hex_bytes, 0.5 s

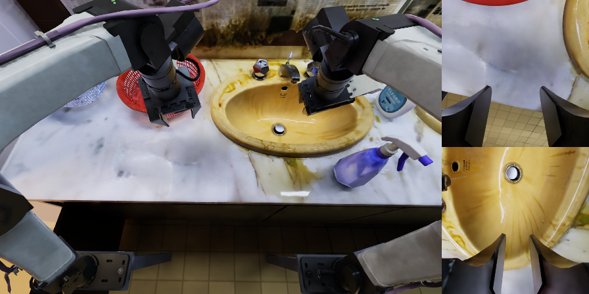R 226 410 338, 31 88 35, 20 30 -93, 29. L -106 397 292, -6 94 33, 95 -6 32, 61. Camera 558, 0 89 46, 100 0 0

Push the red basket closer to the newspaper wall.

800800800800800800A7B80380080E8107FD7F94CB
